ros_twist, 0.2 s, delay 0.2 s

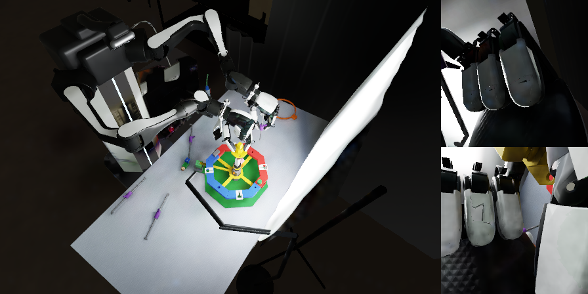R 526 115 264, 46 -44 -77, -71 -71 -2, 27, tips 39 94 67, 40 42 73, 23 74 8, 39 72 -5, 53 72 -17. L 506 300 195, 46 -66 -60, 85 52 9, 13, tips 31 -92 69, 31 -52 72, 20 -74 9, 32 -73 -5, 47 -73 -20. Camera 792 -290 1024, -36 40 -84, 74 67 0

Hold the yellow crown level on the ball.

right_twist: {linear: {x: 0.004, y: 0.002, z: 0.016}, angular: {x: 0.00, y: -0.07, z: 0.01}}
right_gripper: {position: 0.040}
right_thumb: {thumb_x: 0.000, thumb_y: 0.000, thumb_z: 0.000}
right_index: {index_x: 0.000, index_y: 0.000, index_z: 0.000}
right_middle: {middle_x: 0.000, middle_y: 0.000, middle_z: 0.000}
right_ring: {ring_x: 0.000, ring_y: 0.000, ring_z: 0.000}
right_little: {little_x: 0.000, little_y: 0.000, little_z: 0.000}
left_twist: {linear: {x: 0.000, y: 0.000, z: 0.000}, angular: {x: 0.00, y: 0.00, z: 0.00}}
left_gripper: {position: 0.000}
left_thumb: {thumb_x: 0.000, thumb_y: 0.000, thumb_z: 0.000}
left_index: {index_x: 0.000, index_y: 0.000, index_z: 0.000}
left_middle: {middle_x: 0.000, middle_y: 0.000, middle_z: 0.000}
left_ring: {ring_x: 0.000, ring_y: 0.000, ring_z: 0.000}
left_little: {little_x: 0.000, little_y: 0.000, little_z: 0.000}
